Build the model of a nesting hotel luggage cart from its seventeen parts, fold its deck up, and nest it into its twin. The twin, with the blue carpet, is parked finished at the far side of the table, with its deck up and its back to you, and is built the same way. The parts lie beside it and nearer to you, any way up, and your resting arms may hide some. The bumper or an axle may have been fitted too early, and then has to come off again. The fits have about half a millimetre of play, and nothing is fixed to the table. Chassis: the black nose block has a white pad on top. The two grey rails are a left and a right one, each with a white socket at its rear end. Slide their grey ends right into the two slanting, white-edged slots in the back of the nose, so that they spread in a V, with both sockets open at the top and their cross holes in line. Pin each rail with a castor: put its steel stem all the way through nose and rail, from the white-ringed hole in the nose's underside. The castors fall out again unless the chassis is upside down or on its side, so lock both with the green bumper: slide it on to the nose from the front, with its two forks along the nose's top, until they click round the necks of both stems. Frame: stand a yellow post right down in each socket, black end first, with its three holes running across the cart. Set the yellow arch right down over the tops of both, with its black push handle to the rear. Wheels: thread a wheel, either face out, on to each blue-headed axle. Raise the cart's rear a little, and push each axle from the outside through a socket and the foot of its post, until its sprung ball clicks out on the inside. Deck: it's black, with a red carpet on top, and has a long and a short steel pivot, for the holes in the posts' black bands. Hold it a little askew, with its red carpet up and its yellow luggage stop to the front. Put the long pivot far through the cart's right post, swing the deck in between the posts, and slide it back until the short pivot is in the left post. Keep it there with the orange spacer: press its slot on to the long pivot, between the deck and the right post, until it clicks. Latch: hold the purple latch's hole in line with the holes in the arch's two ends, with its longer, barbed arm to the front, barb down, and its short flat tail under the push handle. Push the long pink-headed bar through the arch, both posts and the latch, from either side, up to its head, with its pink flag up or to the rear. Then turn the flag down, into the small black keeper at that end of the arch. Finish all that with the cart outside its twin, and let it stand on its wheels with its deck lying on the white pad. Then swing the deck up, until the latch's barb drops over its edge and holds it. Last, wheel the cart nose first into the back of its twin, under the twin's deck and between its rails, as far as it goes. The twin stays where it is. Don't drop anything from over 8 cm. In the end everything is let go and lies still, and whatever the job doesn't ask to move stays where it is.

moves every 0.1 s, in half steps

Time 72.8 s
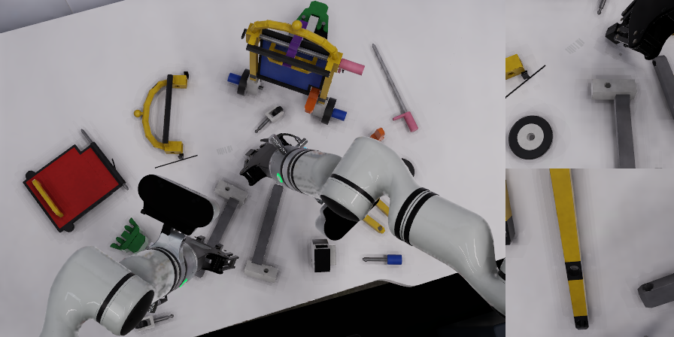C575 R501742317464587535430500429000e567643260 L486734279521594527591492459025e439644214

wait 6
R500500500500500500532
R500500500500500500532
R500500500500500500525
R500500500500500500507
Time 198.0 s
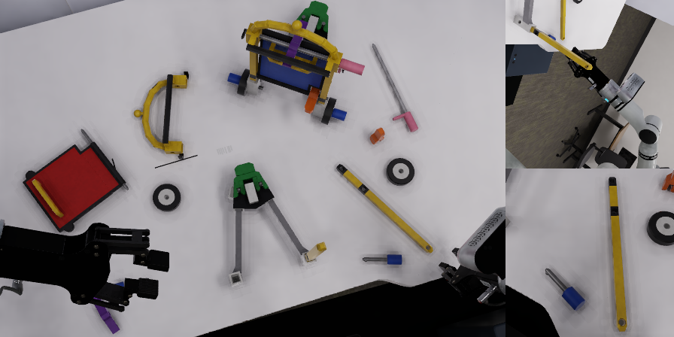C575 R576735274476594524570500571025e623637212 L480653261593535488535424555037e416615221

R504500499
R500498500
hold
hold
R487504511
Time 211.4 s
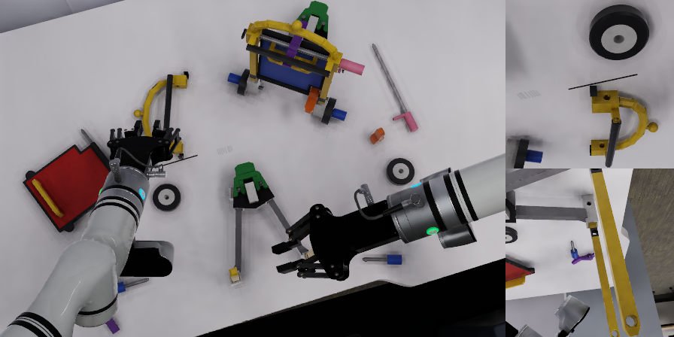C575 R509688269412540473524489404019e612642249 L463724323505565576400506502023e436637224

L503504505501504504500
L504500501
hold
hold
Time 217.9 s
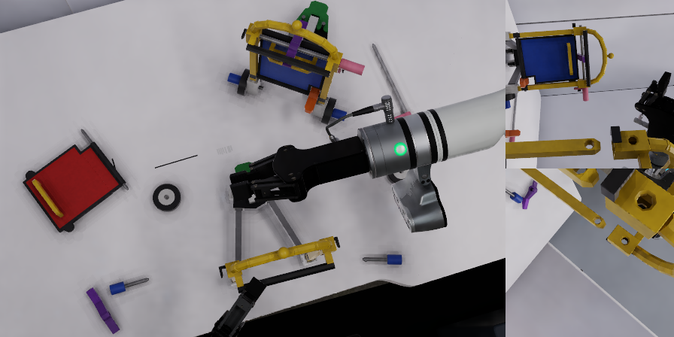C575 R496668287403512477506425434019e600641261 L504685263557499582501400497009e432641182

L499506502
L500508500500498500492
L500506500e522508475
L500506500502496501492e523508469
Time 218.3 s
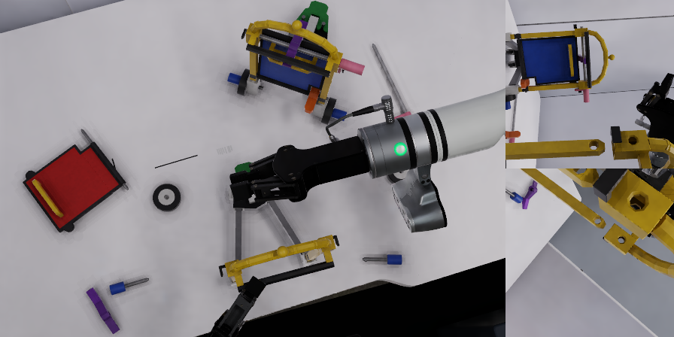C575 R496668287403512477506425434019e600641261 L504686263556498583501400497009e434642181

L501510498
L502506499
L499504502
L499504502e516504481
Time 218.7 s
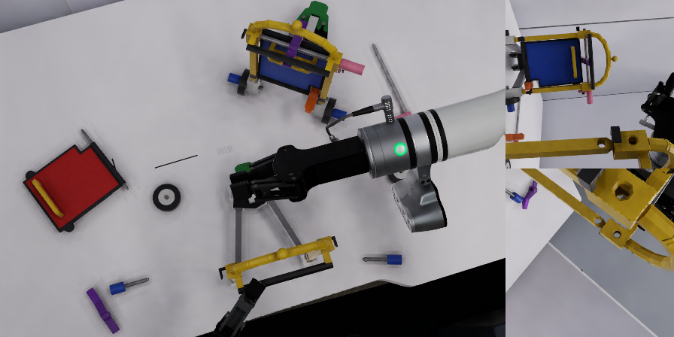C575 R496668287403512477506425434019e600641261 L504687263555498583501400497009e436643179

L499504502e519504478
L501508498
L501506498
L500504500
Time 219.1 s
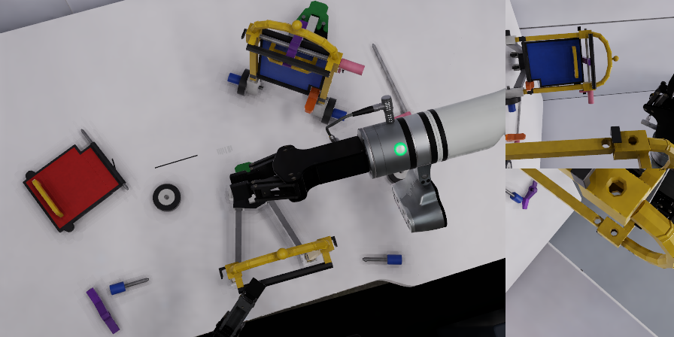C575 R496668287403512477506425434019e600641261 L504688263556498583502400497009e439644177

L500504500
L500504500
L499504502
L501504502
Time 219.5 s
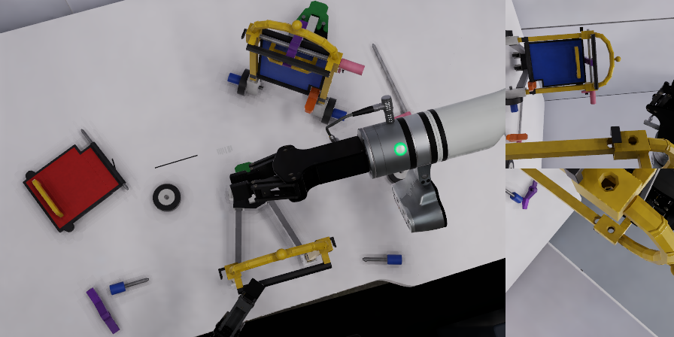C575 R496668287403512477506425434019e600641261 L504689263555498583502400497009e439644177

hold
hold
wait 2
L500506500
L500512500
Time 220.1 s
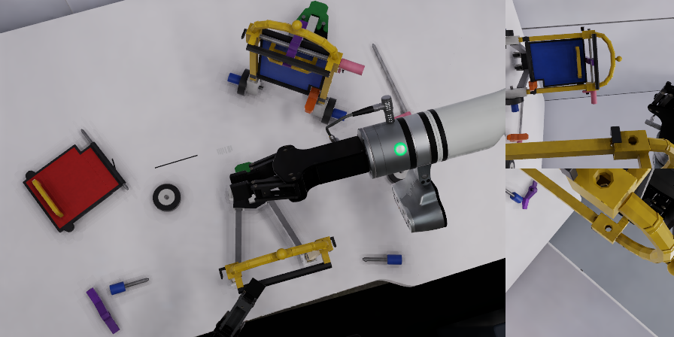C575 R496668287403512477506425434019e600641261 L504690263555498583502400497009e440645178

L499514502
L501514502
L502512501
L502512501
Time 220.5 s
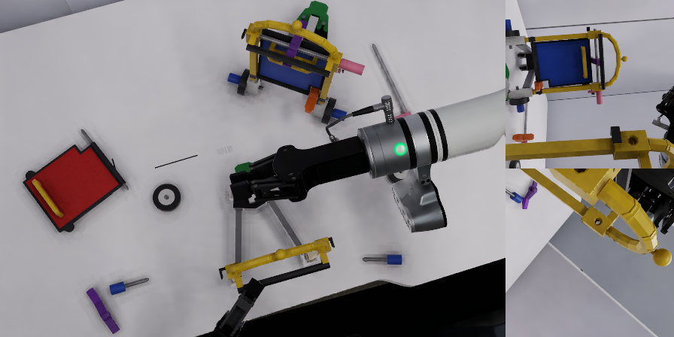C575 R496668287403512477506425434019e600641261 L504693263555498583502400497009e442647180

L502506501
hold
hold
hold
L500502500498502501514
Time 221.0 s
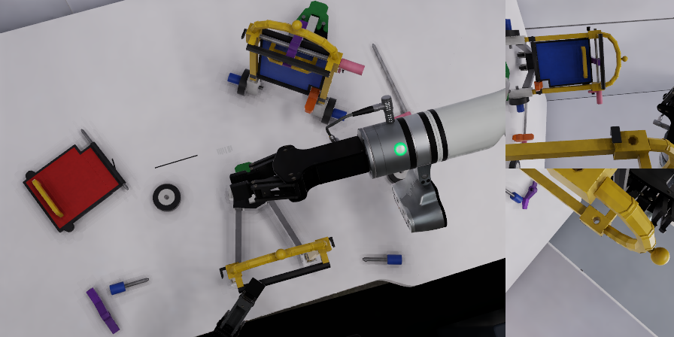C575 R496668287403512477506425434019e600641261 L504693263556498583501400497009e443647180

L500502500498502501510
L499502498500500500508
hold
hold
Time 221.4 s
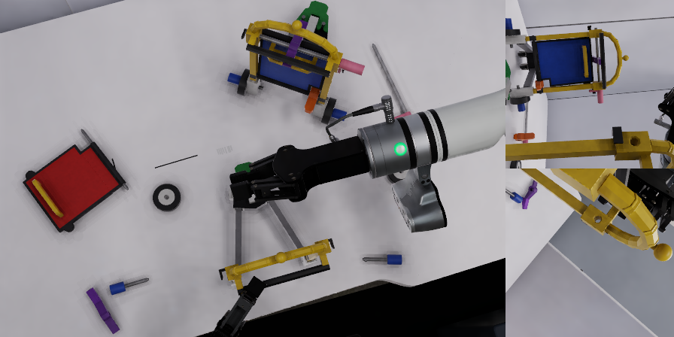C575 R496668287403512477506425434019e600641261 L504694263556498583502400497018e443647180

hold
hold
hold
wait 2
R513514506502500492540 L490500485
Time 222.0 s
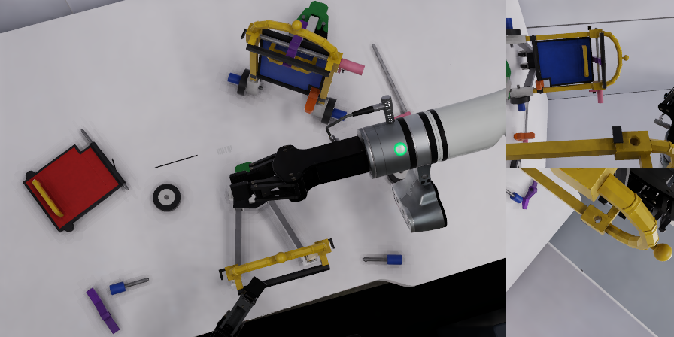C575 R497669287404512477506425434025e601641262 L504693263556498583501400497018e442646180

R526530511506500485540 L478500469
R553556525514502471528 L468496458491500493511
R570574532519504462509 L465486455485498487511
R590590542524504453500 L462466458468494472507
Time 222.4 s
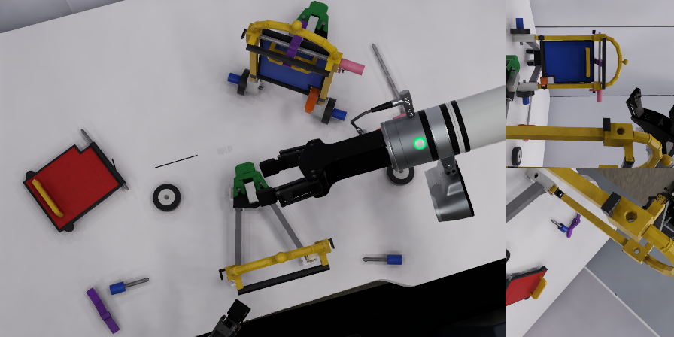C575 R507680291408535480490432428058e608637263 L498691255555501584493400505028e437641173

R598596542525504449500 L460452464451492459500
R603598547526502445500 L456440465441490450500e435398426
R604598545526502445500 L452440462438486447500e445386431
R601596549527500447500 L452450464438482447500
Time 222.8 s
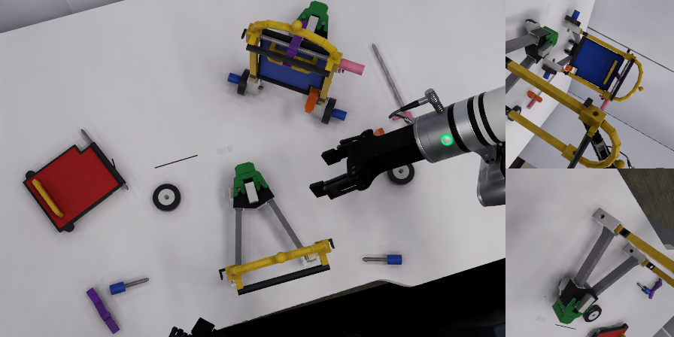C575 R527700299428569490466453418058e615630265 L490678248551515585455421541028e425622161

R599594546527500447500e512482508 L453460468434480444500
R599592546527500447500e502490509 L451484476434476444500
R596592543525498447500 L450504484434474444500e470418504
R586582541522498452500 L448528492433472444500e473436513
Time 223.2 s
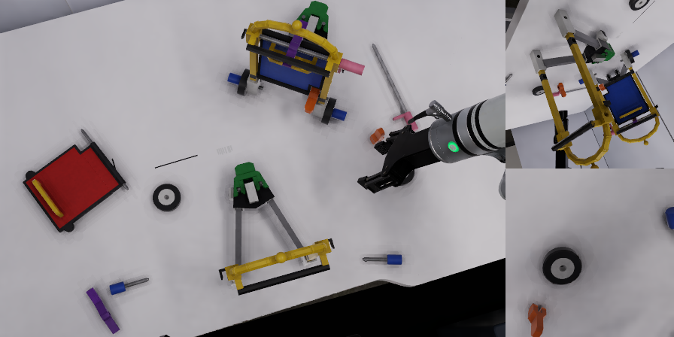C575 R547720308459591504454483413058e616627267 L481676244547535581421474556028e416603161

R574568539519498460500 L446538500433470448500
R553550527514498471500 L447546504435466451500
R534536518510498480500 L449544505435464451500
R514518510505498491500 L449546503435458451500
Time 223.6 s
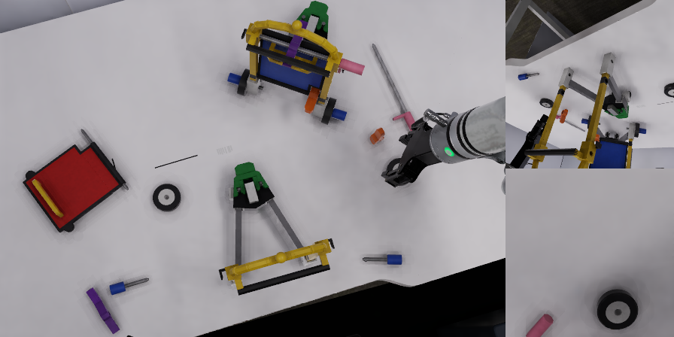C575 R556729312476596512453499412058e612628269 L470685244544555571410531531028e410594170

R505506504 L449544505438456456500e482466541
L451544503437452458500e488472534
L449544505438450462500
L448544506439444464500
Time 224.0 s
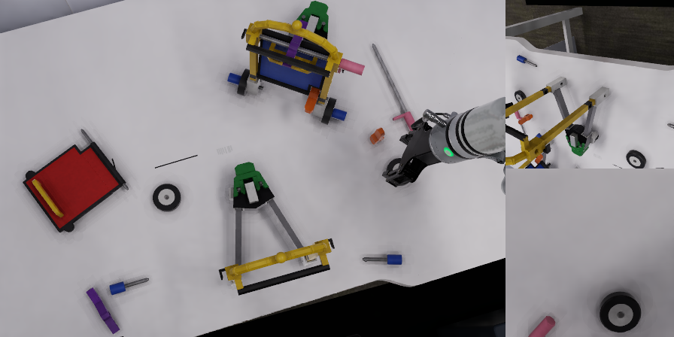C575 R557730313477596512453500412058e612628269 L460694244540572557425561475028e407588180

L445544505440442469500
L447544504442438471500
L446544508444438476500e496486576
L452550516444434478500e497500584
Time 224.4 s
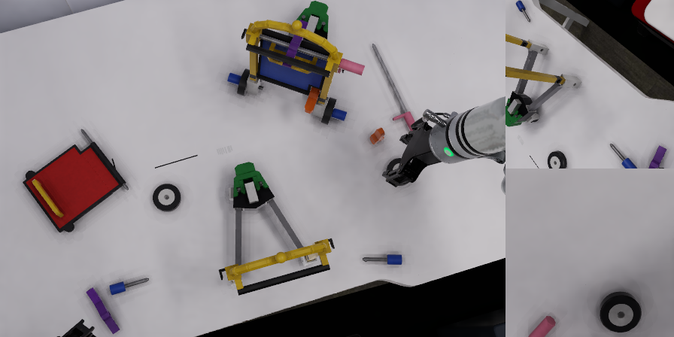C575 R557730313477596512453500412058e612628269 L449704244532586540464550421028e405587194

L456558523444434478500
L473578544447436475500
L493600548445426468500e515618558
L509596565459448476500
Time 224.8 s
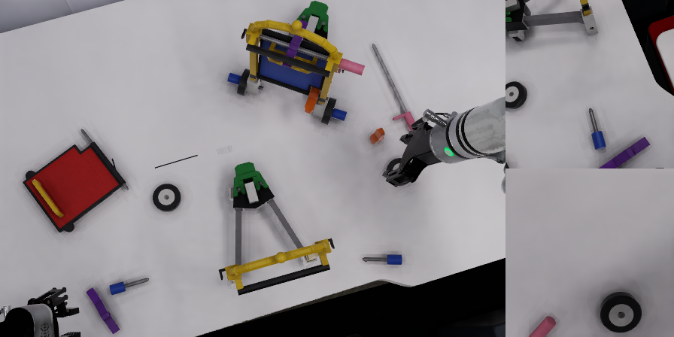C575 R557730313477597512453500412058e612628269 L441722253532592521513518403028e407602203

L515586564468464481500
L519562545477476485500
L519540536486484490500
L512520518493492494500
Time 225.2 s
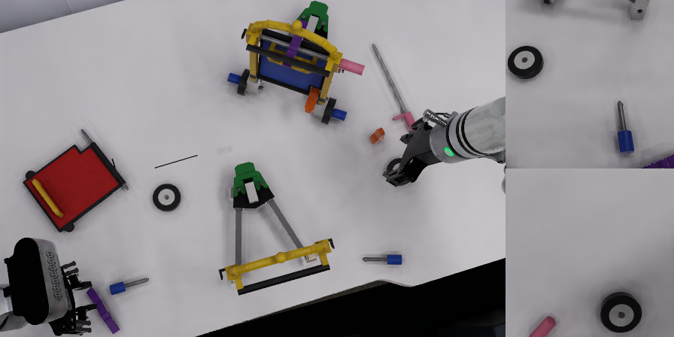C575 R557730313477597512453500412058e612628269 L442733261536592514530502405028e413616215

L508504508
L505498504
L503498503
hold
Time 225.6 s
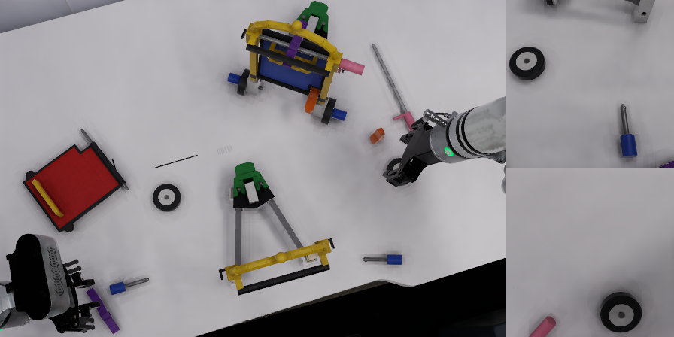C575 R557730313477597512453500412058e612628269 L443734262537592513530502405028e414618215

hold
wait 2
R512514495 L513508506
R522528489 L525514509
R528538483 L531522509
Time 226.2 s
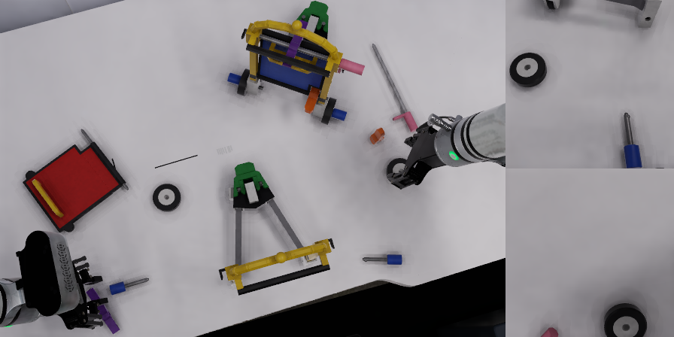C575 R560733312477596512454500411058e612629268 L446735263537592514531502405028e416619217

R521540483 L525524507498500501500
R510538488 L519526505
R500534494 L513526504
R492530498499502502493 L510526501500502500493
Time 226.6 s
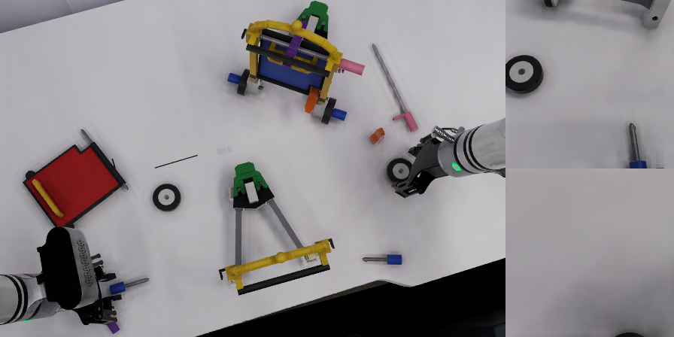C575 R562740311477597512453500412057e611632266 L450740264537592513531501405027e419623219

R489526501500502500493 L510524501500502500493
R490516499500500500495 L508514500500500500495
R492504498 L505506497
R499500498500500500460 L501502498500500500478
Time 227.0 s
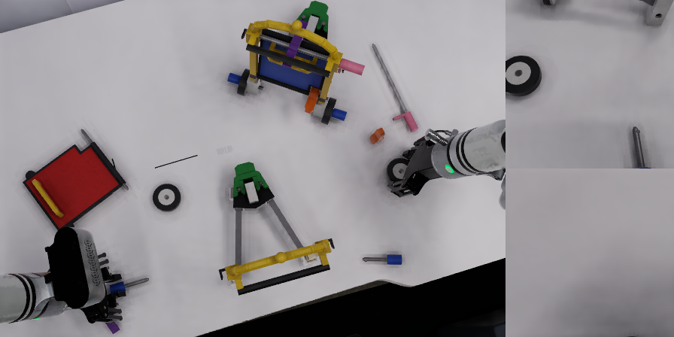C575 R561742311477596513453500412048e609634266 L451742265537592513530502405018e421625220

R499500498500500500460 L499502496500500500478
R501502498500500500460 L499502496500500500486
R499500498498500499460 L501502498498500499486
R499500498498500499460 L501500498498500499486
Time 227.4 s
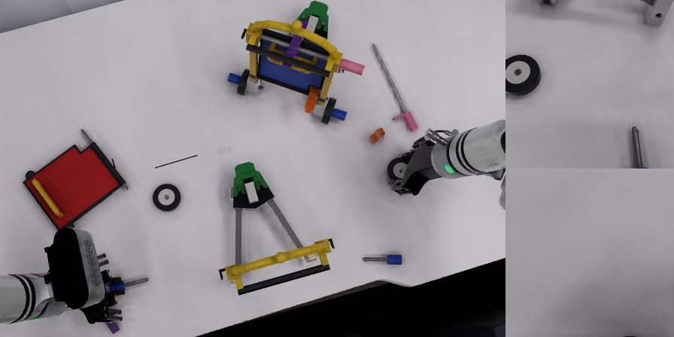C575 R561742311477597512453500412043e609634266 L451742265537592513531501405014e421625220

hold
hold
hold
hold
R500482500 L498482499
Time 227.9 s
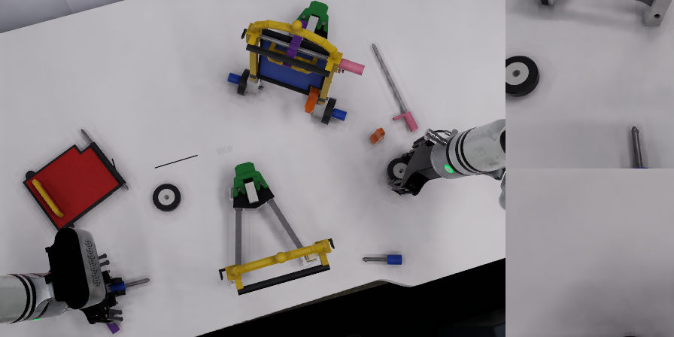C575 R560742311477597512453500412043e609633266 L451742264537592513531501405014e420624220

R500464500 L498462499
R489448501498510506490 L503444511510500509490
R480442499493520510490 L507434519520498516490
R468448495490526512490 L511438526526500518490e473412522
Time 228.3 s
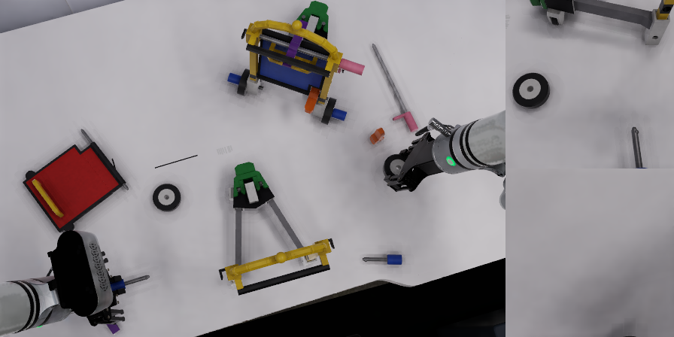C575 R557732310473596511444494417043e613631266 L453732265530593520535509407014e414613219

R462456496488530513490 L508448531528500518490e480458488
R457462492487530515490 L518450532532504519490
R456460494486530515490 L516448531533500522490e484558392
R431440487475548522490 L519416553554492536490e509608349
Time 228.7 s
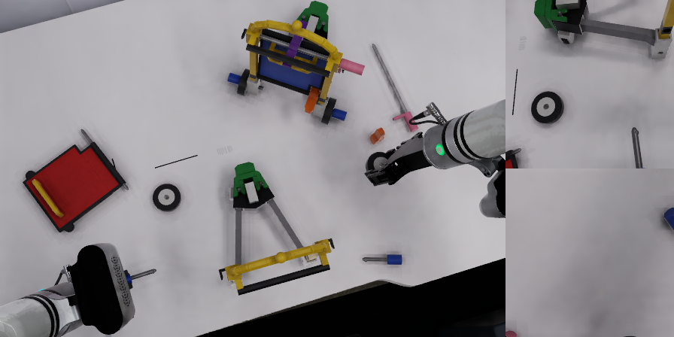C575 R548724308465593508426478436043e612630267 L457726266524592530532522408014e412613212

R403420483465564530490e481518495 L520384578572484547490e551648331
R389410480458566532490e470524496 L526352607579482528490e555624347
R390414476454566531490 L529318637581480506490e551590367
R390412476450564530490 L523342620554490471490e497496437
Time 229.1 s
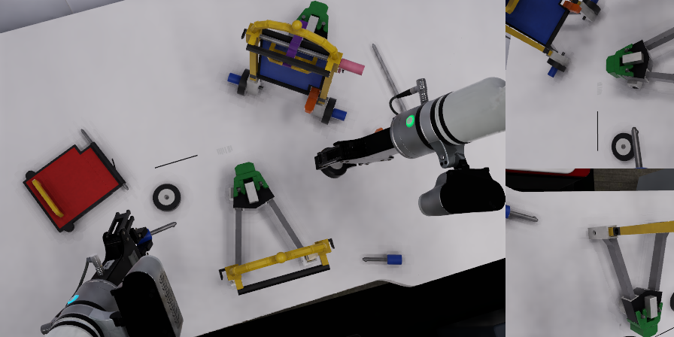C575 R527706305448585501415448491043e607634267 L467704281518575563533556424014e416625194

R390410478448562529490 L525422561509510446490
R391410480445558526490 L519466536490522439490
R390410478443556526490 L525452546495524436490
R402420481446548522490e447516504 L518450548498520441490e515406649
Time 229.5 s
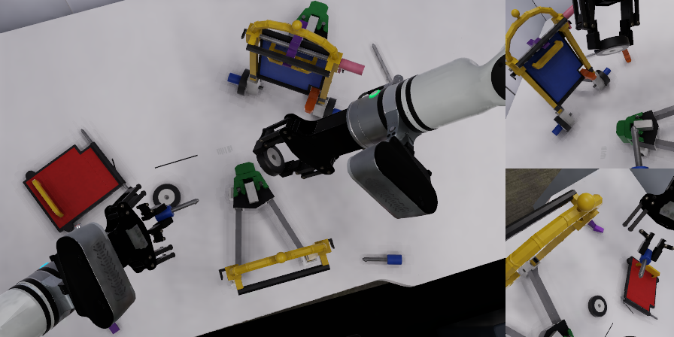C575 R505689301432573496435443549043e599636269 L473698287551565557544537418014e409606210

R414430480451538520490e448516500 L513440558501522442490e529478604
R438452485463528513490 L528448535502526457490e528514562
R457466490477518508490 L545468508500524471490
R480484497491508504490 L543476508502512486490
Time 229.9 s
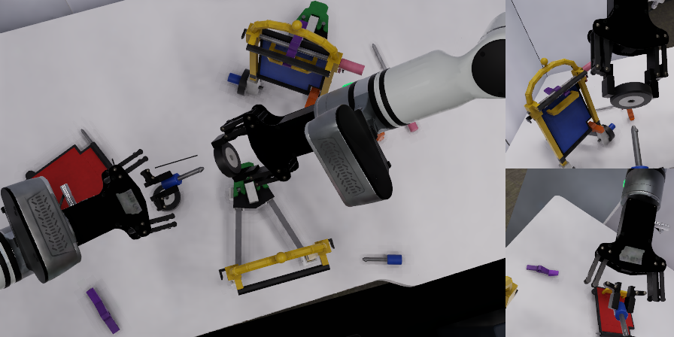C575 R494680298425566492451452573043e592638269 L477689294572548550542526413014e413605223

R492492500 L537480510
L523486506
L507492506e498502493
L499498504e496504491
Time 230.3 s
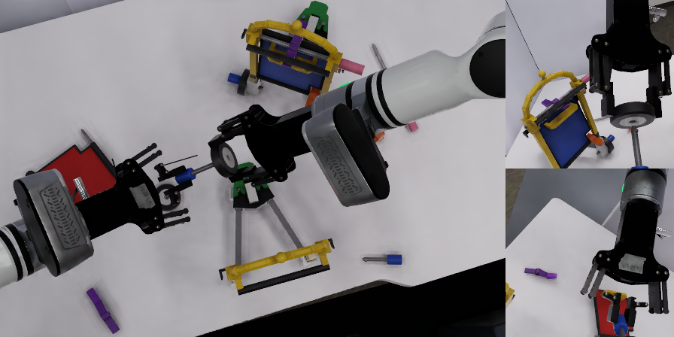C575 R494679298425566492451453573043e592638269 L481687295573547549542526413014e413605224

hold
hold
L501498502
hold
